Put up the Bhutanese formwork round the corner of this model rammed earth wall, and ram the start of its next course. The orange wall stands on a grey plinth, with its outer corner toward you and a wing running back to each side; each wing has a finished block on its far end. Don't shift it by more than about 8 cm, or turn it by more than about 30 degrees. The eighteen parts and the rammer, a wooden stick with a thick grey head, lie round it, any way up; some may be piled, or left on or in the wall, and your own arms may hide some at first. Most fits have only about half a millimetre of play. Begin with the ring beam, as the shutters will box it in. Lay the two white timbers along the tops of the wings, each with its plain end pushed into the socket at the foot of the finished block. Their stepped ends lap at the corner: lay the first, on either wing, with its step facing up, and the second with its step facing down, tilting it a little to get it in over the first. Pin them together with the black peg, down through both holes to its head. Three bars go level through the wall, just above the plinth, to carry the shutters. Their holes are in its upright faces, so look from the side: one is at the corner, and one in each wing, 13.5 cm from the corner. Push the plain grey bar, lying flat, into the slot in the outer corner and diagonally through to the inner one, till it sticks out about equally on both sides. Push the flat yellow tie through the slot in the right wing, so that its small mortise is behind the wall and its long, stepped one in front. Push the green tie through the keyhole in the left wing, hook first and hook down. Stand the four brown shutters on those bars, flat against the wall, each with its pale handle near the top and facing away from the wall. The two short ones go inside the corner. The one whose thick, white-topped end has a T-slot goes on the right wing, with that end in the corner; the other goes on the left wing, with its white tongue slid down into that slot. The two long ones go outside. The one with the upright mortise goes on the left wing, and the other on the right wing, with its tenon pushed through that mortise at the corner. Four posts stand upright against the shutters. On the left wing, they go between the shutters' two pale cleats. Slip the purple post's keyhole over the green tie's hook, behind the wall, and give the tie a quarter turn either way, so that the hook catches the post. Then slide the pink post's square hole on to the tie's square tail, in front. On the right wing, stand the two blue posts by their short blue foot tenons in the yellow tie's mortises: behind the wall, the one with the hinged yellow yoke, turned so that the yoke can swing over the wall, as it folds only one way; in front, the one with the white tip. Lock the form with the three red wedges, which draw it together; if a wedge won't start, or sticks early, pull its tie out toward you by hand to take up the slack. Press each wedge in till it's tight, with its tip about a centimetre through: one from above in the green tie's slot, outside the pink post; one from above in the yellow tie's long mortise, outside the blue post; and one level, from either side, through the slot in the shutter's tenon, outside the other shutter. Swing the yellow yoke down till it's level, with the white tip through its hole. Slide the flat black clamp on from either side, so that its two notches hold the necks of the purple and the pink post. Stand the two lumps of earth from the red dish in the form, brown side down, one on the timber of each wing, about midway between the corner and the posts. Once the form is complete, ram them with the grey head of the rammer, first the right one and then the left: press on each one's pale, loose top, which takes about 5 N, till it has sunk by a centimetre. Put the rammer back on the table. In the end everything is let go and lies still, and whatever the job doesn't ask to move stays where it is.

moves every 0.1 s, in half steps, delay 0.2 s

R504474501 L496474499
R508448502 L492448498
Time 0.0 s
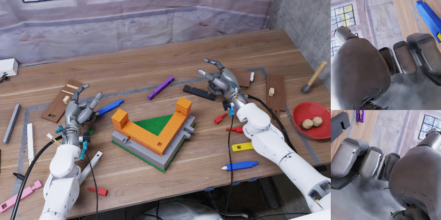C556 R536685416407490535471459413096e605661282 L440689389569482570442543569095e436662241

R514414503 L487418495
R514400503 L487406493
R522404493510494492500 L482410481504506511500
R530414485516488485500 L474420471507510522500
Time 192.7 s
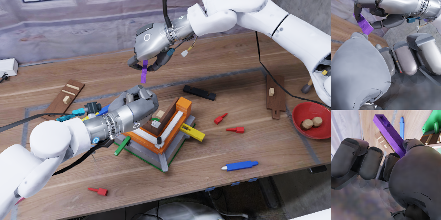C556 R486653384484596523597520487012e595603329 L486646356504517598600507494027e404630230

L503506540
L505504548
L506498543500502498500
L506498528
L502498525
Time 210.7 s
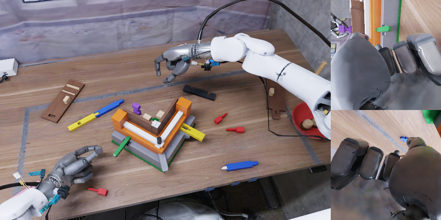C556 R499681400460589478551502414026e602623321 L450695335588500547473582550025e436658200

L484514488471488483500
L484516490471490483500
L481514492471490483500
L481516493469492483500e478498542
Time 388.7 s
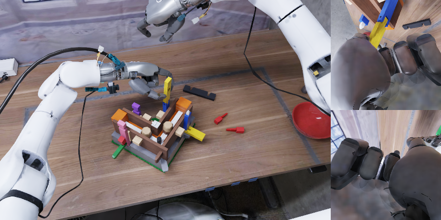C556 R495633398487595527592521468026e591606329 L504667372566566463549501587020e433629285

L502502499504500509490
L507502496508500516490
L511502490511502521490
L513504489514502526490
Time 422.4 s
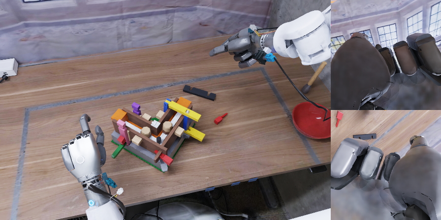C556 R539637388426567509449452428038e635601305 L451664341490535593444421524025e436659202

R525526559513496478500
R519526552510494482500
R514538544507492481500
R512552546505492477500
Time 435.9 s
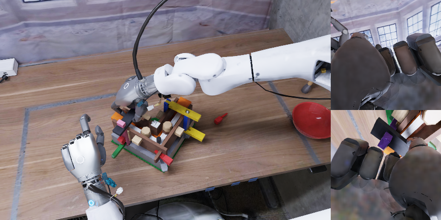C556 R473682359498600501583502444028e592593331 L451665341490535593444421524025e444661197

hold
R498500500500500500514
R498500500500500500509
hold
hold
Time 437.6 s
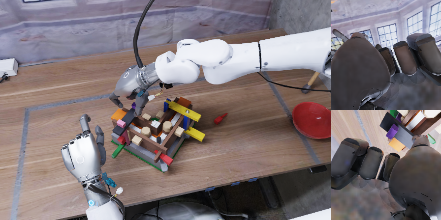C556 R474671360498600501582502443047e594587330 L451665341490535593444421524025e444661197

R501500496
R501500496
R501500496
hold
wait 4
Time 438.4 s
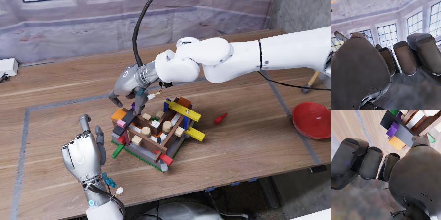C556 R474670359498600501583502444047e594586331 L451665341490535593444421524025e443661197

R488478506498496500500 L516482504503508503500
R475454511496494499500 L529462507505514505500
R477434536496486501481 L542456512506522508500
R490434551493478503481 L552460514508526510500
R500452553494484501493 L540472512506520510500
R513466559498490501500 L538476511504518509500
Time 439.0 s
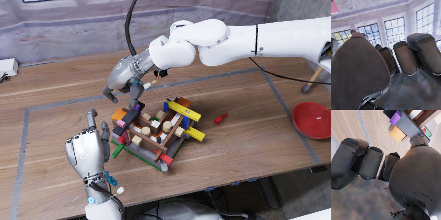C556 R471662360499600496588499452034e590584331 L458659343500533595449418528025e439660198

R528472558501486504500 L544480512504520511500
R539472569501486504500 L548478513506522512500
R524484547501494502500 L528486511504514507500
R529494542508504500500 L528490511504512511500
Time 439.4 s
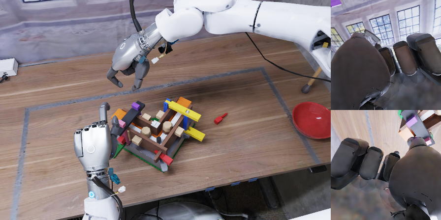C556 R475655370498600494593500463029e587583331 L466655345511530595459415532025e434657201

R544500541513504499500 L540490512503516513500
R560498551515506497500 L546488513503520515500
R538498531509504498500 L528492511502514511500
R538504523511506496500 L530492511501514513500
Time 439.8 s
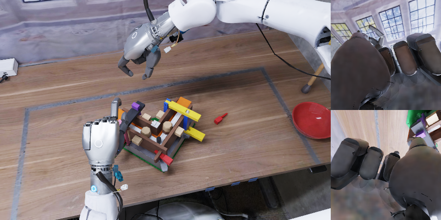C556 R483653379498600500593502463029e589583331 L474653347519529594469411534025e430656204

R552510524518512494500 L542494512502516517500
R565512530520514492500e570504483 L546490515504518517500
R561516518520514492500e566510483 L547492517502518519500
R558520514518516492500 L549492518503520523500
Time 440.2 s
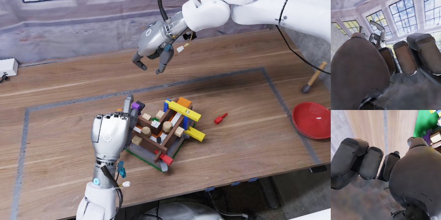C556 R493655386502599510590502457029e598581329 L481652349526531591482408536025e426654209

R552520506514514491500 L544492514504516519500
R553524502517514490500 L541496516501514521500
R559528502517516490500 L548498515501514523500
R558530499515516489500 L542494514501514521500
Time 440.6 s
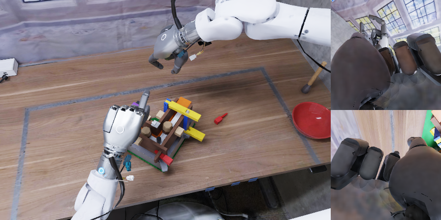C556 R505658390511597522585503447029e609583326 L491652351533534588499407536025e422653215

R554534496513516489500 L540496513501512521500
R556538490512514491500 L542498514503512523500
R560544487513514489500 L544498512503512523500
R539532491506510493500 L526496510501506513500
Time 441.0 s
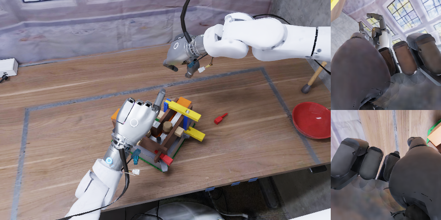C556 R517664390521593531578503438029e617584322 L500652354535540585517408536025e420651221

R532534485503508495500e514524491 L526496510501506513500
R545538490508512492500 L537502509501508521500
R554552482509514490500 L542500512503508523500
R532538485506508493500 L531494509503506513500
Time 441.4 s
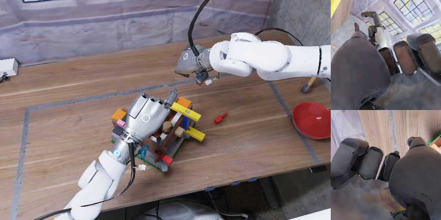C556 R527670389529589535573503432029e621588319 L506654356534544583530411535025e419651227

R531540483503508495500 L531494509501506513500
R539546484504510493500 L537504511501506521500
R547560476502510492500 L543502510503506523500
R531542483501506494500 L531496507501504515500
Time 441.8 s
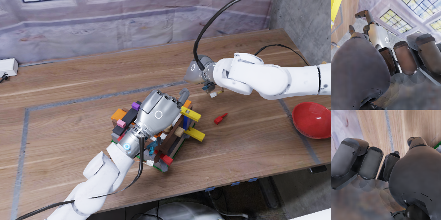C556 R535678387537585537568503426029e623592318 L513655357531548582543416533025e419651232

R527544482501506496500 L531498507501504515500
R527552482503506497500 L537506511504504519500
R535568473501506494500 L545508510503506521500
R523548481 L529504507501504515500
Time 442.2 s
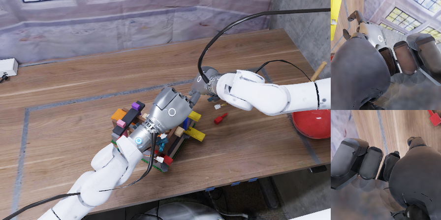C556 R542687384542583537564502423029e624597317 L519657359526552581555423532025e420651238

R514542483500502498500e501530494 L525506508501502513500
R511538488502502499500e499532494 L525512508503500515500
R516546483 L530514505501502513500
R515536489500504498500 L523510505502502511500
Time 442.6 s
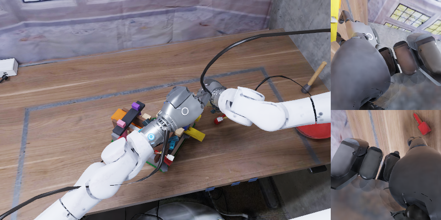C556 R546696380544582536562501422029e625602316 L525660361521554581564430530025e422652243

R509522496 L513504505500500508500
R503520497 L509506504
R502518499 L510508502501502504500
R503518497 L508512502
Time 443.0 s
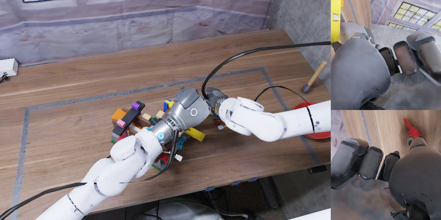C556 R548703378546581535561500421029e624606315 L529663361518556581569434530025e425653246

R504516499 L508510502501500504500
R502516499 L508510502
R502516499 L508510502501500502500
R502514499 L505510503501500504500
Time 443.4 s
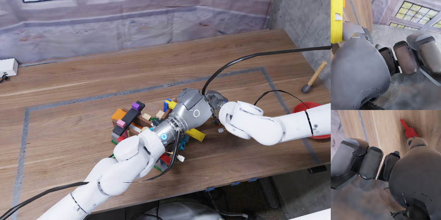C556 R549706377546581535561500420029e624607315 L530665362516556581571436529025e426653247

R502508500 L504506501
hold
hold
hold
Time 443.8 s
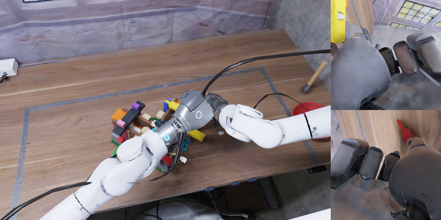C556 R549708376546581535561500420029e624608315 L531666362515556582572437529025e426654248

hold
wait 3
R507520506
R513538513
R520548513
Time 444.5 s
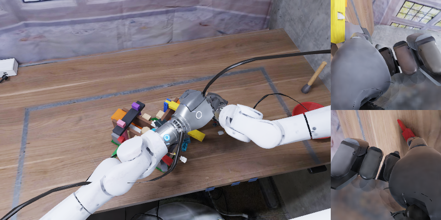C556 R549708377546581536561501421029e624609315 L531666362515556582572437529025e426653248

R518546510
R513538505
R512532503
R509528504
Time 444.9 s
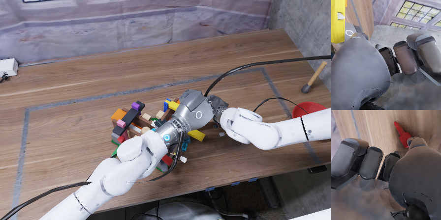C556 R552716379546581536561501421029e622612315 L531666362515556582572437529025e426653248

R509528504
R506518501500502500489
R500510498500502500489
R500506498498500500479
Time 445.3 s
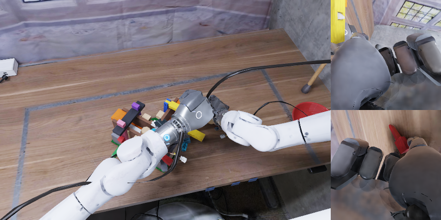C556 R553721380546581536561501420026e622614315 L531666362515556582572437529025e426653248

R502502499498500500483
R503478497500500500488
R503456497500500500488
R498442500500500500488
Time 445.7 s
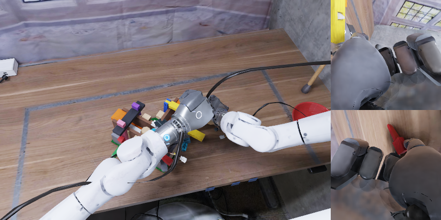C556 R553722380546581536560501420016e621614315 L531666362515556582572437529025e426653248

R496438501
R496460501
R496482501
hold
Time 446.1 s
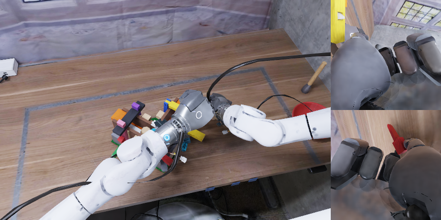C556 R554712380547581535560500420016e624610314 L531666362515556582572437529025e426653248

hold
hold
hold
hold
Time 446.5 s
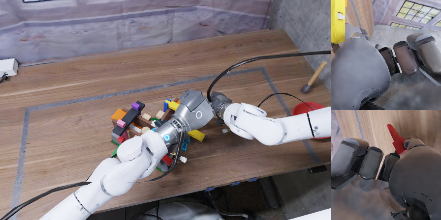C556 R554711380546581535560501420016e625609314 L531666362515556582572437529025e426653248

R494500499503506507490
R486500499507512514490
R487498495508518518490
R488496491509520523490
R491490494511522525490
R495490495508524527490
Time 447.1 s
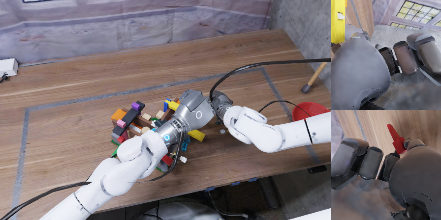C556 R552710380542584535551511415016e625612313 L531666362515556582572437529025e426653248

R497488495508524527490
R499488496508526527490
R499488494508526527490
R496488493508526527490
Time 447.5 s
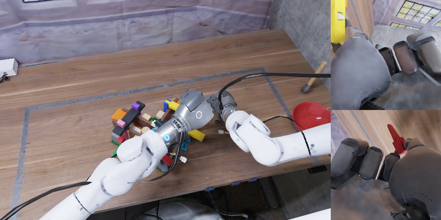C556 R552707380532588535532525409016e625618310 L531666362515556582572437529025e426653248

R496486493508526529490e497554470
R496486491506526528490e500558465
R502480492503522530490
R502474492502514533490
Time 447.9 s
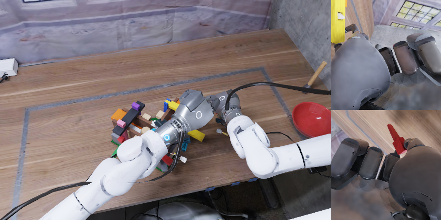C556 R552703380521591536509535407016e625626306 L531666362515556582572437529025e426653248

R508464492500504537490
R513460489495496538490
R518454486497494538490
R518450486500496537490e566444427
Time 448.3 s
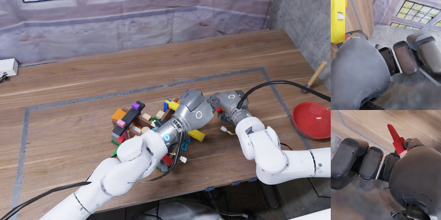C556 R551698378501594535495535406015e632629295 L531666362515556582572437529025e426653248

R518458475498498536490e553434439
R519462470498500536490
R519470463496508534490
R516476459494512534490
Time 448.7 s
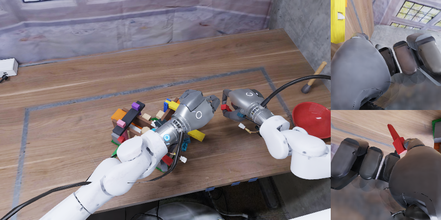C556 R554689373474591533488531406015e645618282 L531666362515556582572437529025e426653248

R507488450491520531490
R512492449487528528490e510538439
R496500448488526524490e502580431
R486500454490526524490
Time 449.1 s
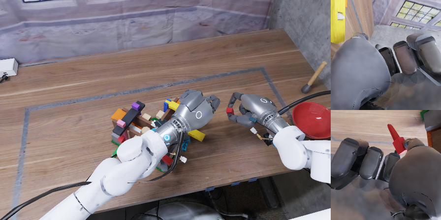C556 R556685366458585533472522407015e649612273 L531666362515556582572437529025e426653248

R478502464497514530490
R471504473505502538490
R476516480506504536490e494546431
R475526482504508534490e480566438
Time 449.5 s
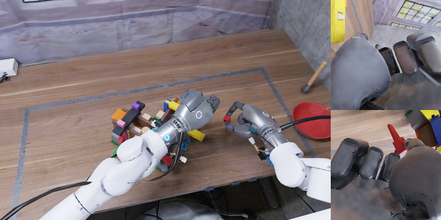C556 R551683358445575536458512410015e648626261 L531666362515556582572437529025e426653248

R451522491503512531490
R440520500502516527490
R446510504501512521490
R451510507501508513490
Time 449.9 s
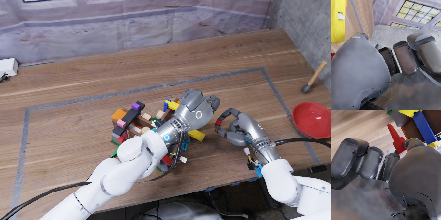C556 R544685356431559543450505413015e644637252 L531666362515556582572437529025e426653248

R456508512502508509490
R458508513501506506490e448552492
R465508510499504504490e455542491
R482506506
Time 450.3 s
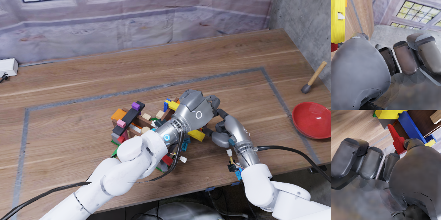C556 R533686357429551548445502417015e634650251 L531666362515556582572437529025e426653248

R486506505
R488506507
R484506507
R486506507500502502490e477518495
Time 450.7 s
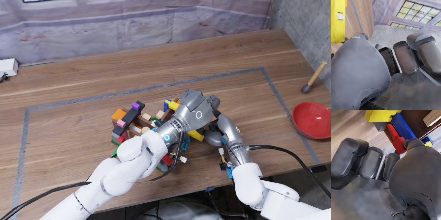C556 R529686358429550549444501417015e629655250 L531666362515556582572437529025e426653248

R486506505e476518490
R489508504
R490508506
R493508504
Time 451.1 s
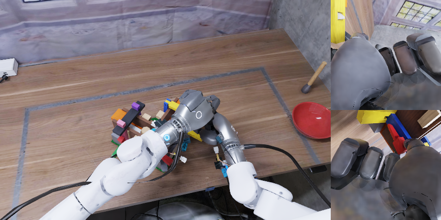C556 R526686359428549549444500417015e625658250 L531666362515556582572437529025e426653248

R500506502
R502506500
R502506500
R502506500
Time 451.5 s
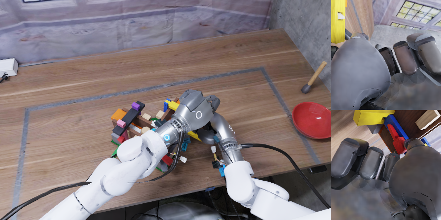C556 R524687360428550549444500417015e623659250 L531666362515556582572437529025e426653248

R502506500
R502504500
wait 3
R502506500
R502510500500498500490
R500512500
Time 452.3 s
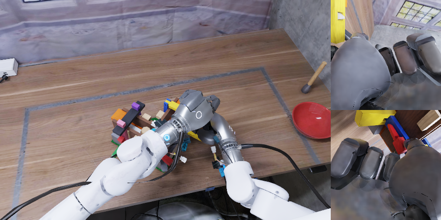C556 R525687360429550549443500418015e623659250 L531666362515556582572437529025e426653248

R500516500
R500512500
R498512501
R498510501
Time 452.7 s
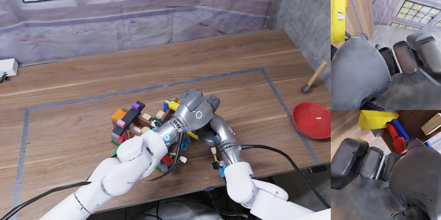C556 R525690360428550549444500417015e624659250 L531666362515556582572437529025e426653248

R498510501
R498504501
hold
hold
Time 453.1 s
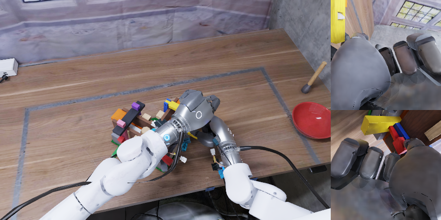C556 R524692360428550548444500417015e623659250 L531666362515556582572437529025e426653248

hold
R500508500
R500516500
R500516498
R500512500
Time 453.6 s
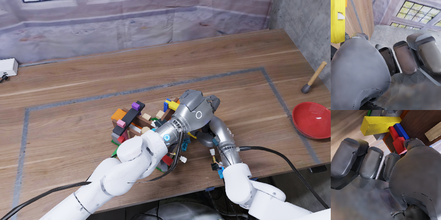C556 R524693360428550549444500417015e623659251 L531666362515556582572437529025e426653248

R500516500
R500518498
R500514498
R500518498
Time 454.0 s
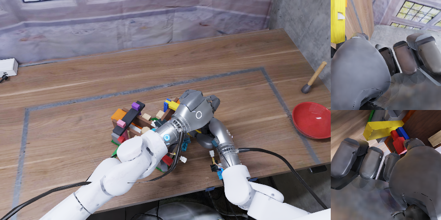C556 R524695361428549549444501417015e622660250 L531666362515556582572437529025e426653248

R500524498
R500522498
R501520496
R501518496
